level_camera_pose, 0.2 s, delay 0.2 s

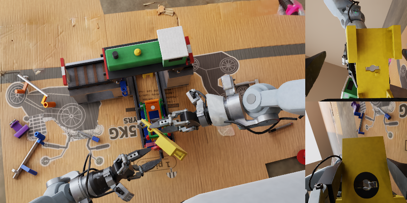R 13 983 196, -90 40 -17, 41 91 -4, 62. L 10 952 120, 89 -20 41, 28 95 -16, 101. Camera 1206, 0 96 27, 100 0 0
R503746299410540483541591496062 L503738280589480541528595484101

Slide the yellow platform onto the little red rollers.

R503750300419559499558581509021 L496733278589498545518593469101
